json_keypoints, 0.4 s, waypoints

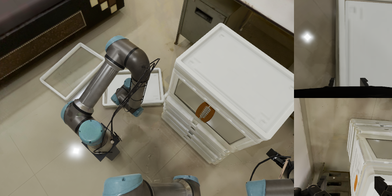R 378 -371 837, 49 -1 -87, 1 100 0, 87. L 405 457 136, 8 8 -99, 71 70 11, 50. Camera -7 -60 1572, 31 27 -91, 66 -75 0
{"right": {"points": [318.9, -370.1, 941.6, 377.3, -424.7, 837.3, 378.7, -317.7, 837.0]}, "left": {"points": [396.0, 447.9, 255.5, 429.8, 481.9, 140.0, 380.2, 432.7, 132.4]}}

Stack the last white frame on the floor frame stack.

{"right": {"points": [318.9, -370.1, 941.6, 377.3, -424.7, 837.3, 378.7, -317.7, 837.1]}, "left": {"points": [395.3, 449.3, 158.2, 429.1, 483.5, 42.8, 379.9, 434.2, 35.1]}}
